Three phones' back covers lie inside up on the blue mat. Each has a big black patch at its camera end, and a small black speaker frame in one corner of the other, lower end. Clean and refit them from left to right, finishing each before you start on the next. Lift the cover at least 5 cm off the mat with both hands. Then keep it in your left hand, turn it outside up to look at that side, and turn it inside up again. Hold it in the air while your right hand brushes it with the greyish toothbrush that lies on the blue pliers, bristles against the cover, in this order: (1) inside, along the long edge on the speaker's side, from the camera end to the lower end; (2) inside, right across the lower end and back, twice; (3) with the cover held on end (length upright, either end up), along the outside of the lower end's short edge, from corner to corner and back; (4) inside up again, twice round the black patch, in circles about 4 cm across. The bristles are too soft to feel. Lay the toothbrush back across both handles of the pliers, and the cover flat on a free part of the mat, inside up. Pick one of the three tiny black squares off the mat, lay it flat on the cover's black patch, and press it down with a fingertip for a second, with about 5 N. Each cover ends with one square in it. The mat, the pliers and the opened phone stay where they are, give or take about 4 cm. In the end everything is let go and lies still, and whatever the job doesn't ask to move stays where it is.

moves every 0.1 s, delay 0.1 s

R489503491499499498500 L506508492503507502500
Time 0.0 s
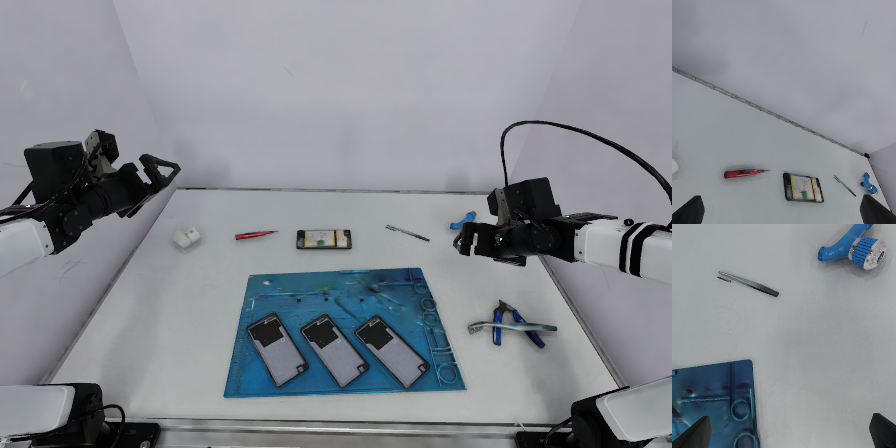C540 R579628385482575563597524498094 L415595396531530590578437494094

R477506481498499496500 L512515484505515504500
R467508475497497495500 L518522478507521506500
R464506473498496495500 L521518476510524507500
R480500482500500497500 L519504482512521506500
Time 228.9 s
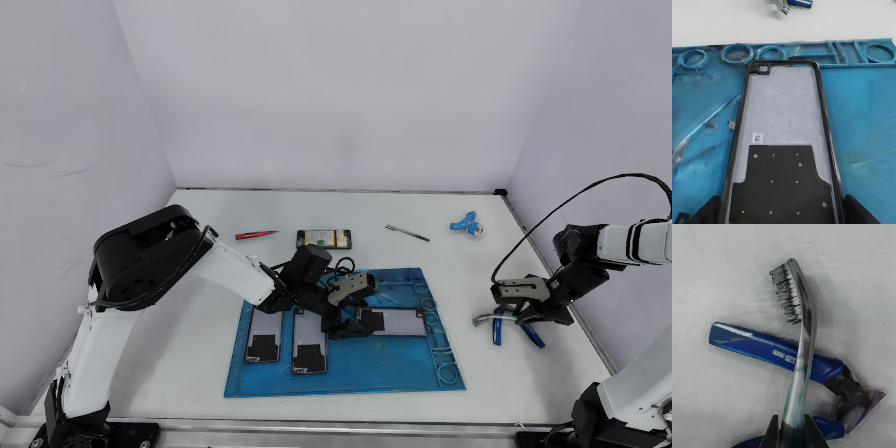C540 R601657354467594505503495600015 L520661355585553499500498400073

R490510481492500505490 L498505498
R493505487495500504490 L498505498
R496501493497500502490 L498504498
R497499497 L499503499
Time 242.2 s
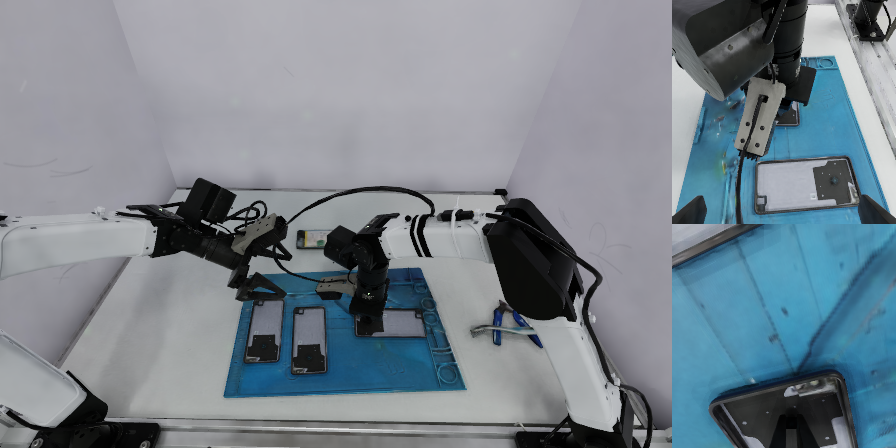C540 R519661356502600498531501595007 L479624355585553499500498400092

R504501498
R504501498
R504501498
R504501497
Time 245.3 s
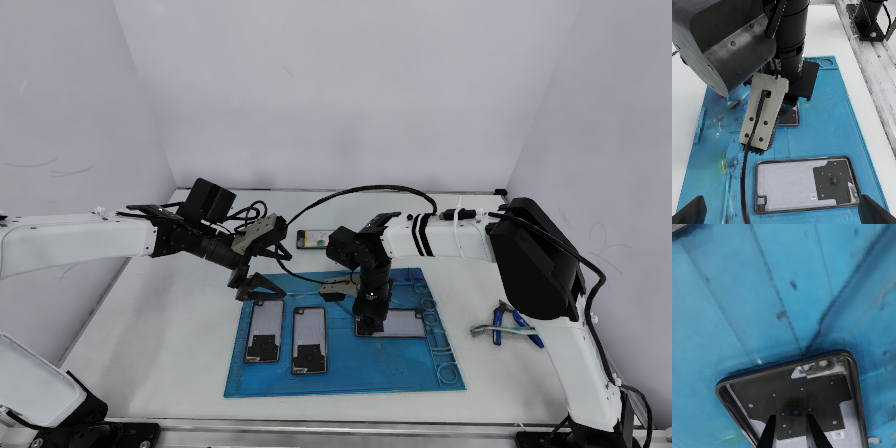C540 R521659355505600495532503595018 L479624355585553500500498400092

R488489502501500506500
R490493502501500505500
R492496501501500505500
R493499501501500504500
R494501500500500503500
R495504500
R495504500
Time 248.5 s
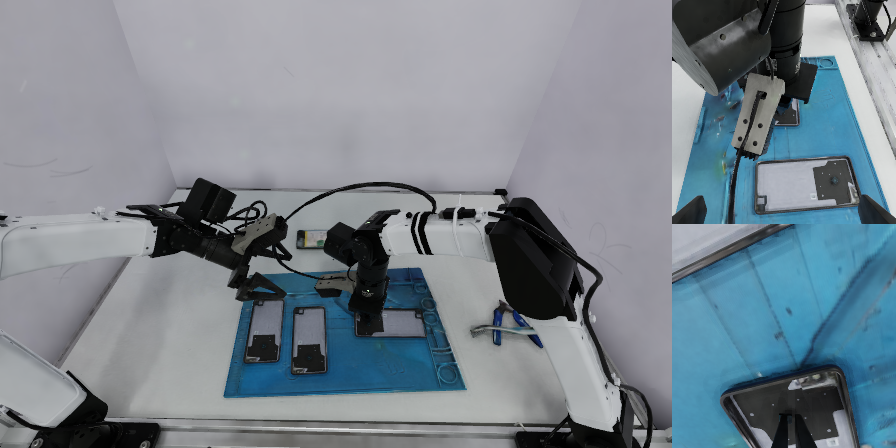C540 R518659356501600496532503595005 L479624355585553500500498400092

R505515495
R508517493499499498500
R508516493499500497500
R507515494498500497500
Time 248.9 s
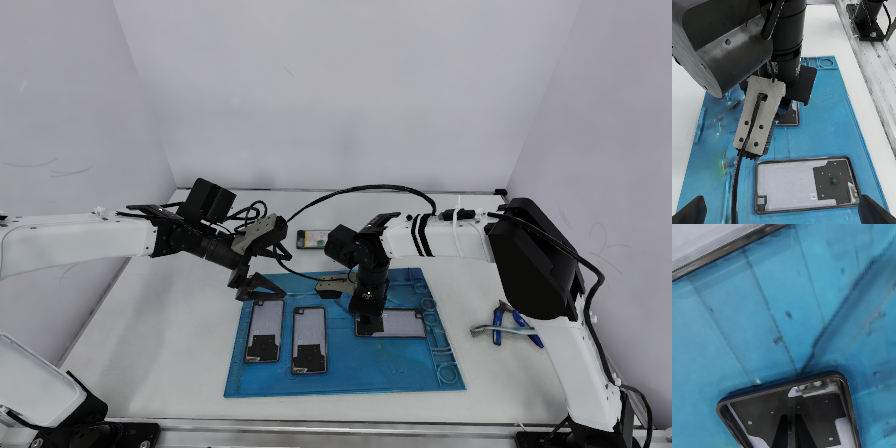C540 R518660356500600497532503595005 L479624355585553500500498400092

R508515494498500497500
R507514494498499497500
R507514494498499497500
R507514494498499497500
R507514494498499497500
R507514494498499497500
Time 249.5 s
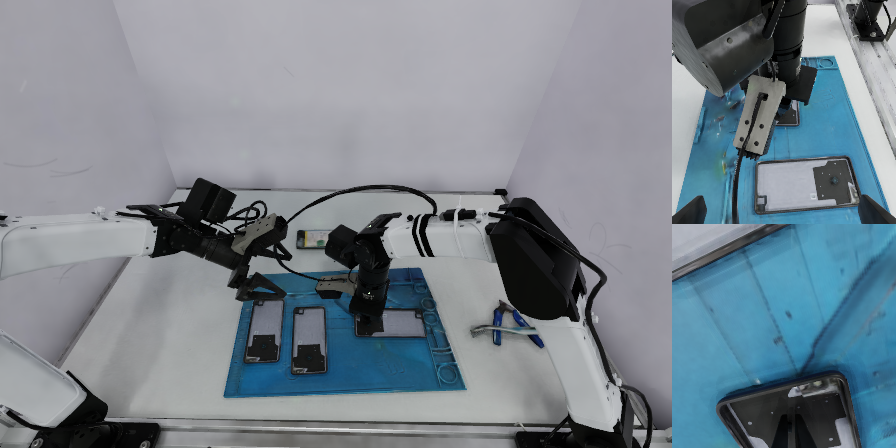C540 R518660356499600497532503595005 L479624355585553500500498400092

R507514494498500496500
R507513494497500496500
R507513494497500496500
R507513494497499496500
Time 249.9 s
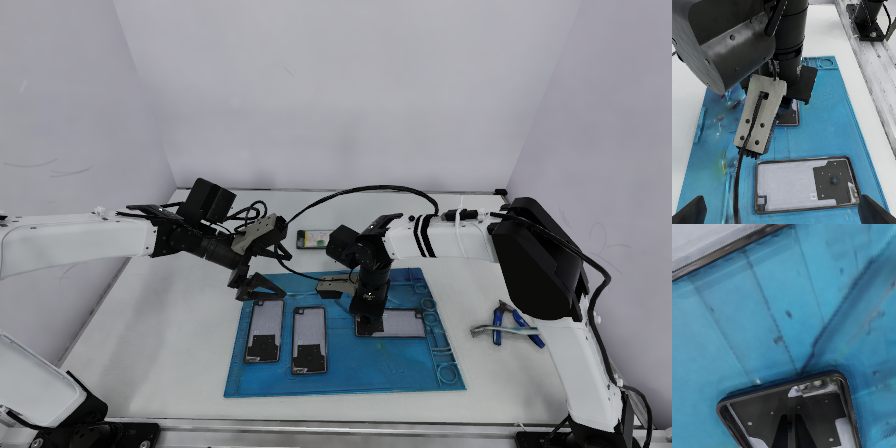C540 R518660356498600498532502595005 L479624355585553500500498400092

R507513494497499496500
R507513494497499496500
R507513494497500496500
R507513494497500496500
R507513494497499496500
R507513494497499496500
R507513494497500496500
R507513494497500496500
R507513494497499496500
R507513494497499496500
R507513494497499496500
R507513494497500496500
R507513494497500496500
R507513494497499496500
R503502498497499496500
R499491501497499496500
R497484503499500497500
R493478506501500500500
R503462498498499497500
R514447489495499493500
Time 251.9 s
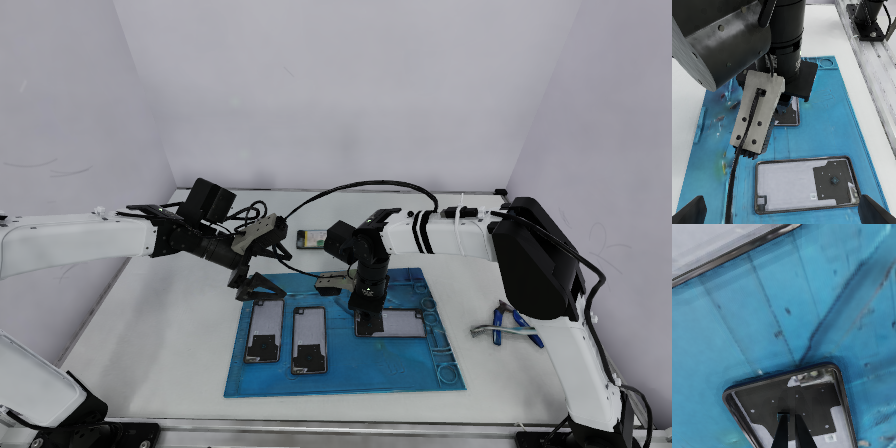C540 R518657356500600496532503595005 L479624355585553500500498400092

R507439495497499496540
R498440502501500500540
R496456503502500501540
R498471502502499501517
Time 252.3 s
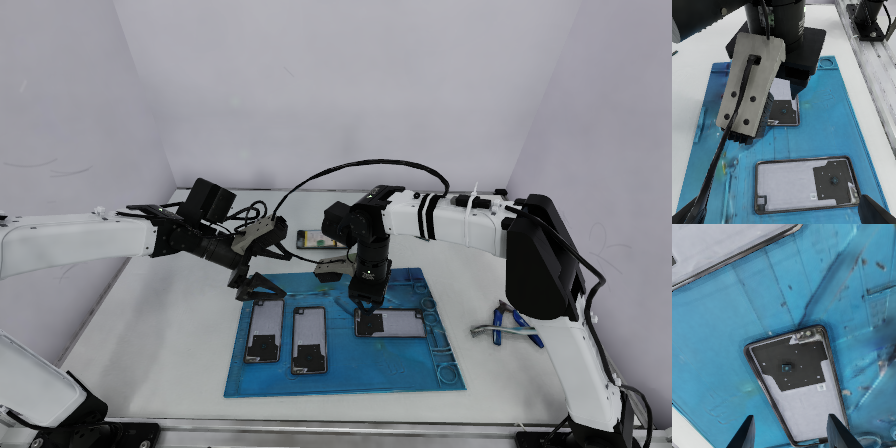C540 R518644356503600495532504595046 L479624355585553500500498400092

R502485498500499499511
R502489499
R500489500
R498489502
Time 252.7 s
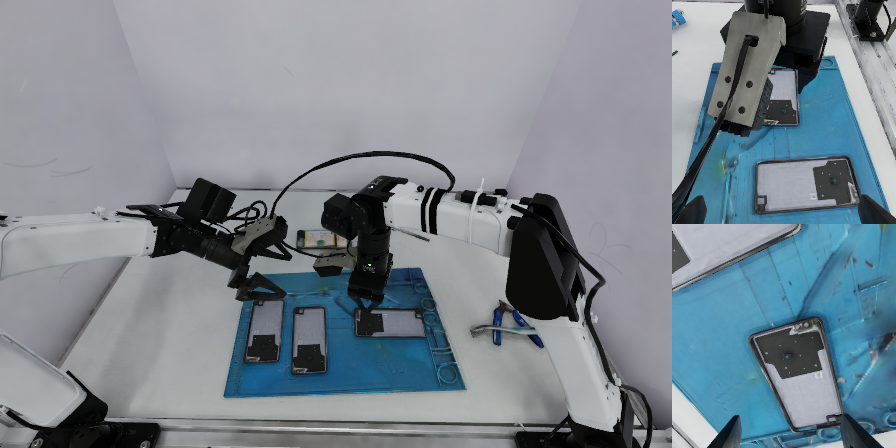C540 R519641355504600494532505595059 L479624355585553500500498400092

R497490503
R498493502
R499497501
hold
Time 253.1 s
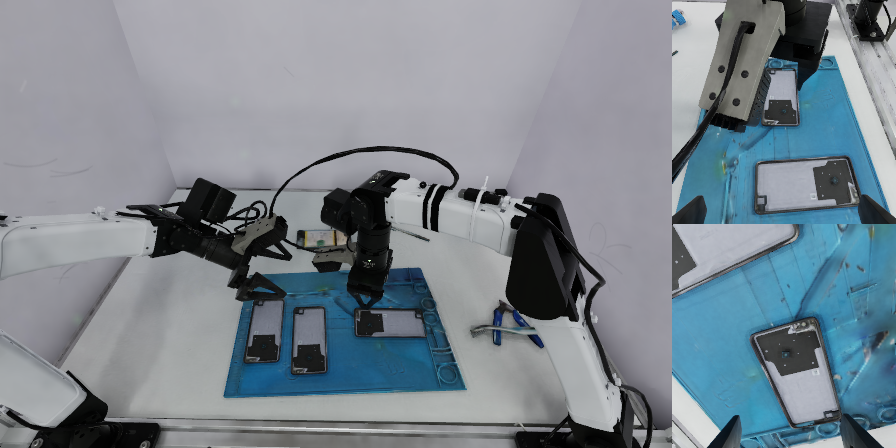C540 R518639356502600495532504595059 L479624355585553500500498400092

hold
hold
hold
hold
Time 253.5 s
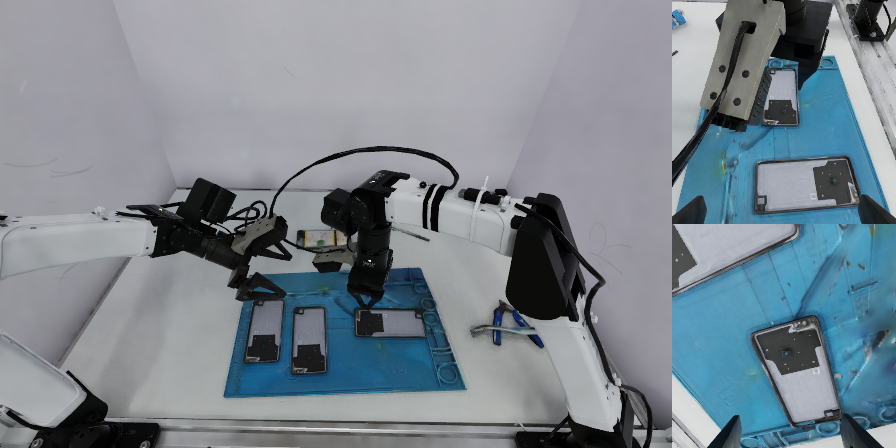C540 R518639356503600494532504595059 L479624355585553500500498400092

hold
hold
hold
hold
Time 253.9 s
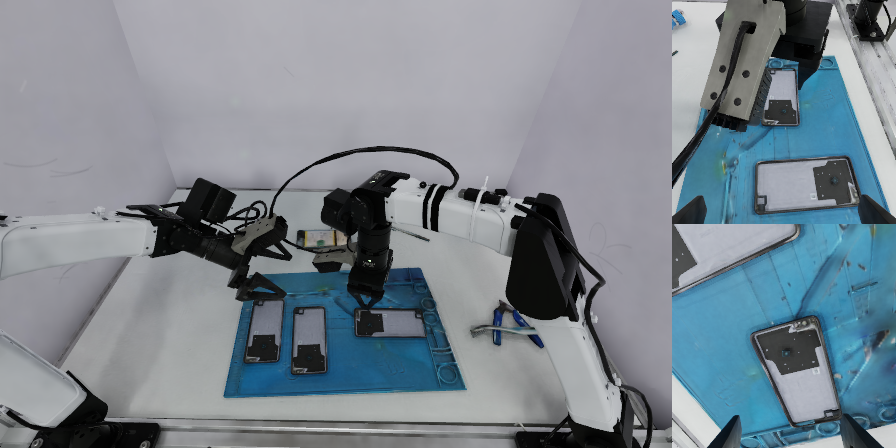C540 R518639356503600494532504595059 L479624355585553500500498400092

hold
hold
hold
hold
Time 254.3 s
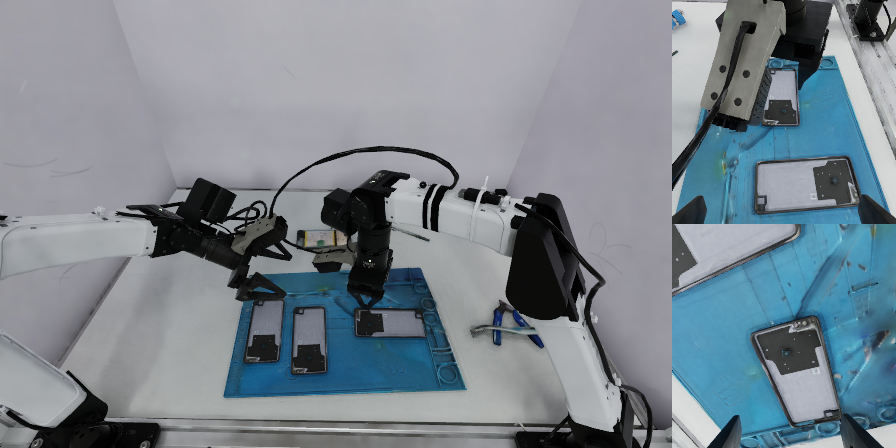C540 R518639356503600494532504595059 L479624355585553500500498400092

done
